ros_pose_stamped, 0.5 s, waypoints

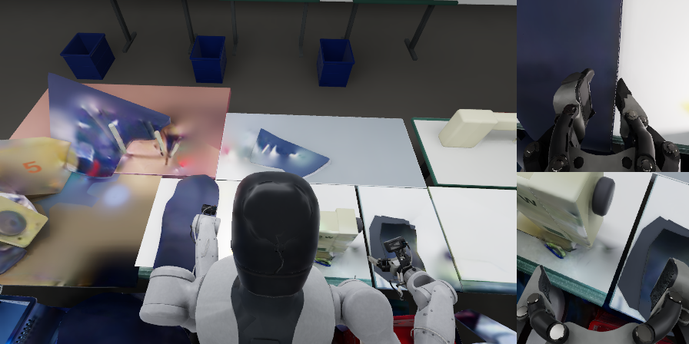R 249 -455 248, 76 29 -58, 37 -93 2, 121. L 365 278 55, 23 18 -96, -7 -98 -20, 24. Camera -126 8 1301, 57 3 -82, 5 -100 0
right_pose: {position: {x: 0.2494, y: -0.4553, z: 0.2484}, orientation: {x: -0.871, y: -0.169, z: -0.454, w: 0.078}}
right_gripper: {position: 0.1206}
left_pose: {position: {x: 0.3654, y: 0.2775, z: 0.0554}, orientation: {x: -0.988, y: 0.048, z: -0.113, w: 0.095}}
left_gripper: {position: 0.0236}

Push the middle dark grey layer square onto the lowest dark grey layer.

left_pose: {position: {x: 0.3574, y: 0.3381, z: 0.1151}, orientation: {x: -0.970, y: 0.082, z: -0.214, w: 0.086}}
left_gripper: {position: 0.0874}
